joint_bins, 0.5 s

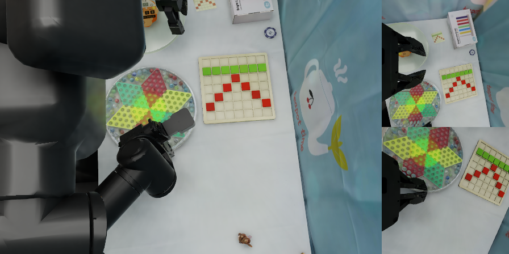R joints 17 -16 42 -111 -44 63 -50, 123 -32 25, 21 5 -98, 42 -91 4, 3. L joints 12 88 -41 -132 95 23 41, 190 310 141, 20 -4 -98, -19 -98 0, 49. Camera 178 -210 1092, 1 22 -98, 100 -7 0

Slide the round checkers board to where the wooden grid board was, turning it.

144 124 92 122 84 135 103 0 128 128 128 128 128 128 128 134
